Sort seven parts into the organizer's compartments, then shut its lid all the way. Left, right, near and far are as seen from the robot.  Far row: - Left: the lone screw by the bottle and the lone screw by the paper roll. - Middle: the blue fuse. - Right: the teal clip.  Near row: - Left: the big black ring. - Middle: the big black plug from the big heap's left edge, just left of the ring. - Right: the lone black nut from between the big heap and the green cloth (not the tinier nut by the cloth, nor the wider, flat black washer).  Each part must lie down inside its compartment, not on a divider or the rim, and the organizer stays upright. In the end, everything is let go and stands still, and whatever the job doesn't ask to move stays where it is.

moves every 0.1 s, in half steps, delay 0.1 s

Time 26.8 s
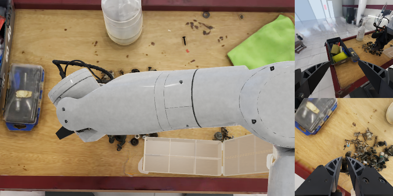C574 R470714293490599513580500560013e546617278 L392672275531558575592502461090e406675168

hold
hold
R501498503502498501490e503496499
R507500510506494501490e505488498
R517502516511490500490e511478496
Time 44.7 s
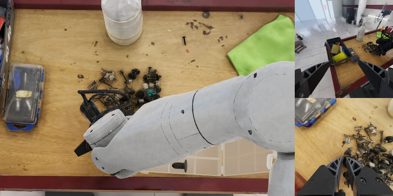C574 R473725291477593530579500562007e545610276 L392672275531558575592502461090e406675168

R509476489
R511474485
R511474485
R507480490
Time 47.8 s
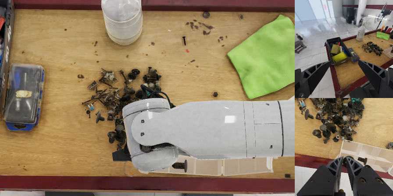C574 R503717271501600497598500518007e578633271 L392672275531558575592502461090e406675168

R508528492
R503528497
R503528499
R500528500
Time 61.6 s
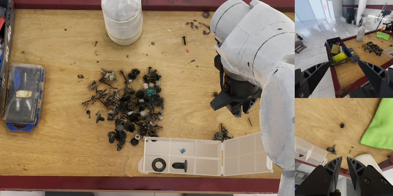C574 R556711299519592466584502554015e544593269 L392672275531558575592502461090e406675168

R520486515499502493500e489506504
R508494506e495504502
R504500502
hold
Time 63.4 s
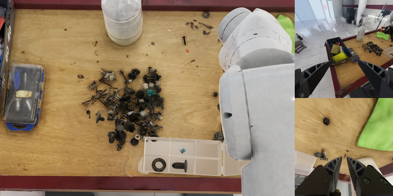C574 R561723297521592466586500551015e535603273 L392672275531558575592502461090e406675168

R507528490
R505518493
R504510495
R503508499
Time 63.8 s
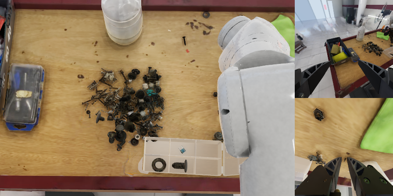C574 R561727296521591465586500552015e535605274 L392672275531558575592502461090e406675168

R503506499
hold
R503502499500502500485
R503502499500502500485
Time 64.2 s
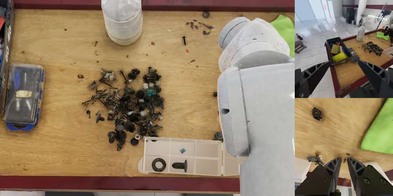C574 R562728296521591466586500551003e535606274 L392672275531558575592502461090e406675168

hold
hold
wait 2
R495490502
R492480508
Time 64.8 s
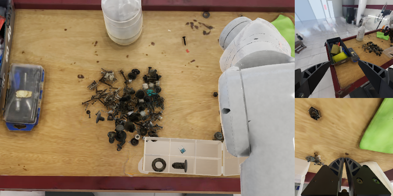C574 R562727296521591465586500551001e535605274 L392672275531558575592502461090e406675168

R493472512
R494470515
R494470513e484486491
R493470512e484486491
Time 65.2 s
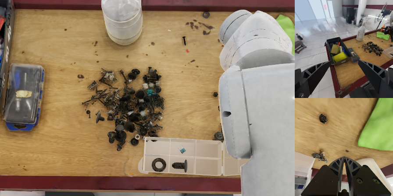C574 R560722297520591464586501550001e534603273 L392672275531558575592502461090e406675168

R497468512
R497468512
R495468511
R495468511
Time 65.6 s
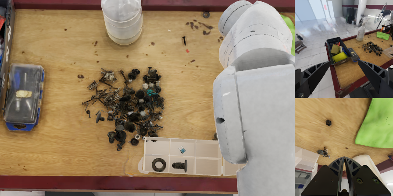C574 R560717299520591465586500551001e533600272 L392672275531558575592502461090e406675168

R495476511
R497488507
R497494503
R497496501
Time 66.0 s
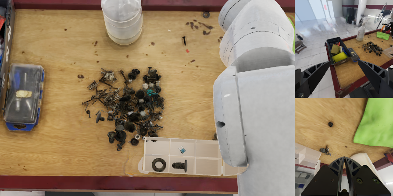C574 R559714300520591465586500551001e533598271 L392672275531558575592502461090e406675168

R499496502
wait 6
R489502500501498503499e498498499
R464510497504496506499e496490494
R430518491510494513499e494480489
R399520482512490516499e491470481
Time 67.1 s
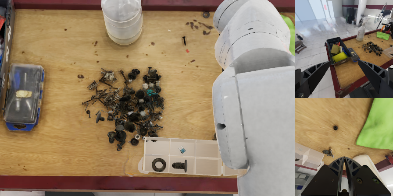C574 R552715300517594469585502553001e532596269 L392672275531558575592502461090e406675168

R381516472514490517499e489464475
R370510463516490518499e486460472
R375502452516492514499e488460468
R388496442516494509499e488462468
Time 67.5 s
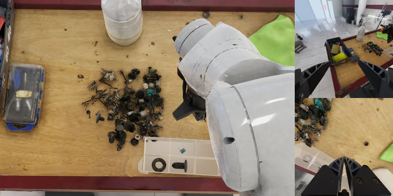C574 R529718295508598481582504558001e530589265 L392672275531558575592502461090e406675168

R407492439513494506499e488464468
R432490442510494502499e491472472
R454490451509496500499e493478477
R475494467e495486487
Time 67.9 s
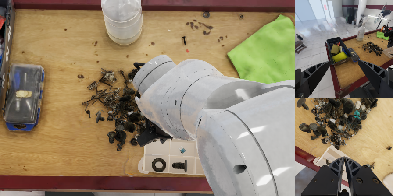C574 R512716284506599491580501560001e528583259 L392672275531558575592502461090e406675168

R490498487e498496495
hold
hold
hold
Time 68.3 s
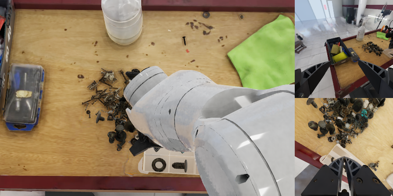C574 R510716281506599492579500561001e527582258 L392672275531558575592502461090e406675168

hold
R498512499
R495522498
R491528496e522526529
R492528499e532530536
R489518495
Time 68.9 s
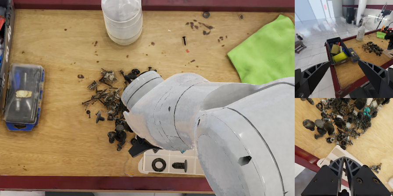C574 R509720280507599492579499561001e528585261 L392672275531558575592502461090e406675168

R494518499
R498524504
R502524501e526528526
R502514501501500498514e529518519
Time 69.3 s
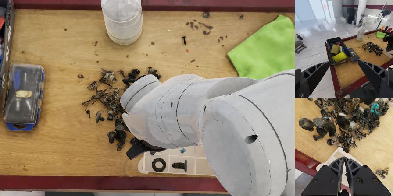C574 R508724280507599492579500561001e530588264 L392672275531558575592502461090e406675168

R495504498499502502512
R497500501499500502507
hold
hold
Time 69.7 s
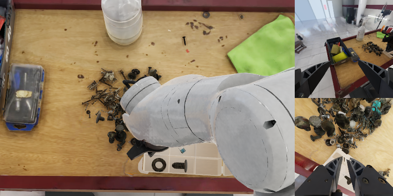C574 R508725280506599492579500561012e533590266 L392672275531558575592502461090e406675168

hold
R500488500
R500476500
R500470500
R499482497
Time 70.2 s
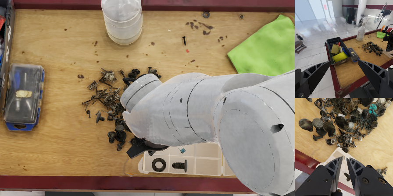C574 R508722280506599492579500561012e534589265 L392672275531558575592502461090e406675168

R499482502
R502476505e521490496
R502472510e526488496
R502472510
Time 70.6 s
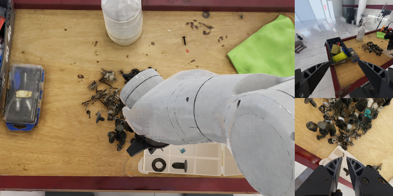C574 R508718281506599492579500561012e537586264 L392672275531558575592502461090e406675168

R501472512
R499484506
R498494504
hold
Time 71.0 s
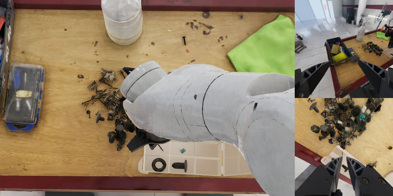C574 R509714282506599492579500561012e539584263 L392672275531558575592502461090e406675168

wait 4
R495500515504504502500e505504504
R486502562509512508500e518516514
R483502619520524515500e534532526
R499502666528536517500e549544532
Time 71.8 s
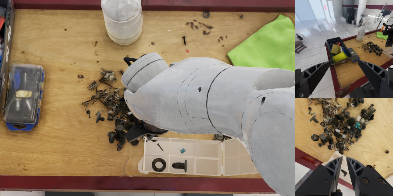C574 R506714291502600497583501556012e542586264 L392672275531558575592502461090e406675168

R527504687530544515500e558554536
R560506686531548514500e560560533
R585506664526548509500e555556524
R590508624520540504500e543548517
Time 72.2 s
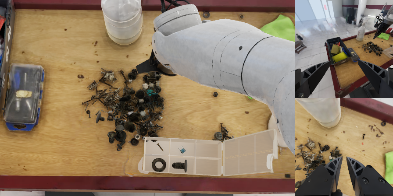C574 R516714332494597522597501525012e553597271 L392672275531558575592502461090e406675168

R565508576513524501500e526532509
R529506528504510500500e511514505
R508502506
hold
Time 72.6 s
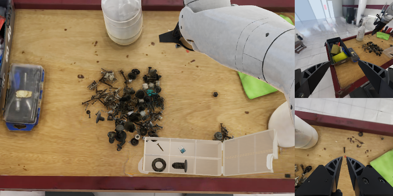C574 R524715341496596527599500515012e558602273 L392672275531558575592502461090e406675168

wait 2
R501512507
R499520513
R495524515500496500500
R497524516e508538512
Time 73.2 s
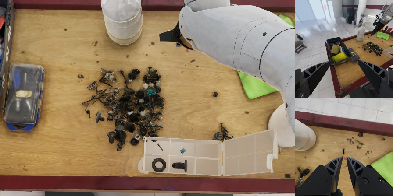C574 R524718344495596528599500515012e557605274 L392672275531558575592502461090e406675168

R497526516e510540511
R496522514
R497522512
R495524511500498500500
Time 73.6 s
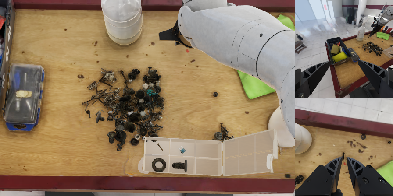C574 R524722346496596528599500515012e558611276 L392672275531558575592502461090e406675168

R495526511
R498522510
R498516505e505524504
R499512502e508520501
